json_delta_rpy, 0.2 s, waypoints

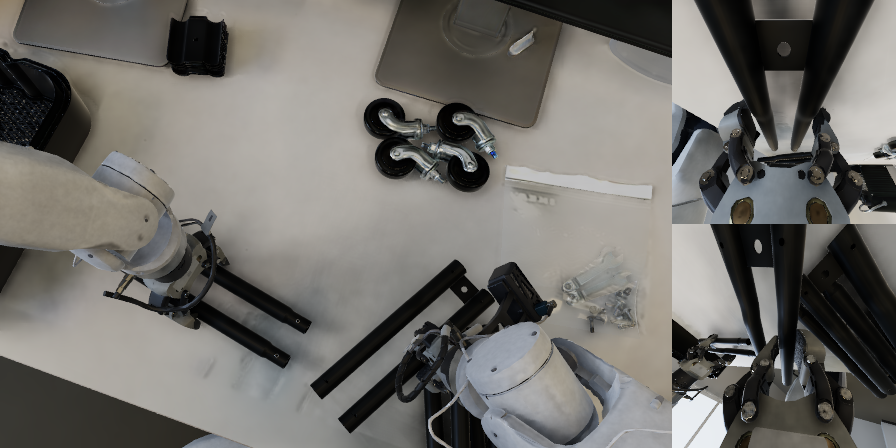R 353 -47 70, 13 32 -94, -38 -86 -35, 22. L 309 249 24, -2 -19 -98, 100 -7 -1, 78. Camera 221 12 898, 27 13 -96, 44 -90 0

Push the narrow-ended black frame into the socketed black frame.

{"right": {"position": {"x": 12.7, "y": 18.7, "z": 4.0}, "rotation": {"roll": 0.0, "pitch": -1.1, "yaw": -8.5}, "grip": 0.00}, "left": {"position": {"x": -6.1, "y": 14.6, "z": 0.0}, "rotation": {"roll": -0.5, "pitch": 0.0, "yaw": 7.1}, "grip": 0.31}}
